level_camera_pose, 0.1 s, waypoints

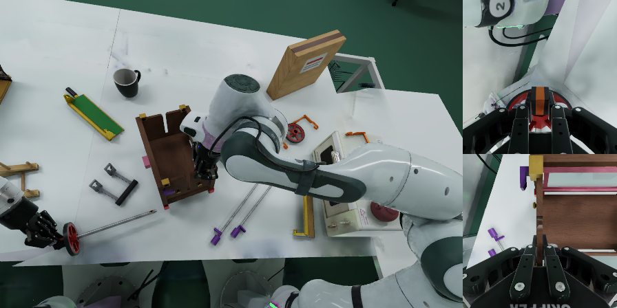R 25 669 251, -18 96 -21, -40 12 91, 9. L -355 808 63, 54 71 -45, -33 67 66, 23. Camera 868, 17 89 43, 98 -19 0
R506667313482596479460512591009 L411702266554571455467567566023

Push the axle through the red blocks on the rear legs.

R506667313481596479459511590000 L411702266554571456467567567000
